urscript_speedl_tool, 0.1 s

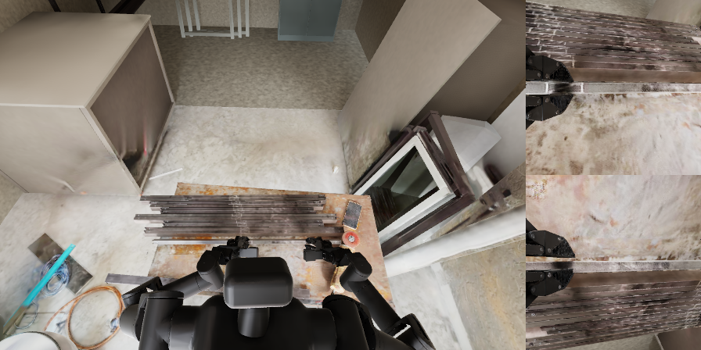R 241 1181 510, -34 77 54, -1 -58 82, 17. L -60 1181 507, 34 77 54, 0 58 -82, 17. Camera 1231, 1 79 62, 100 -2 0

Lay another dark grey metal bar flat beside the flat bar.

speedl(in_tool([0.137, -0.011, 0.027, 0.00, 0.00, 0.00]), a=5) # right
rq_move(245) # right
speedl(in_tool([-0.120, 0.012, -0.062, 0.00, 0.00, 0.00]), a=5) # left
rq_move(241) # left
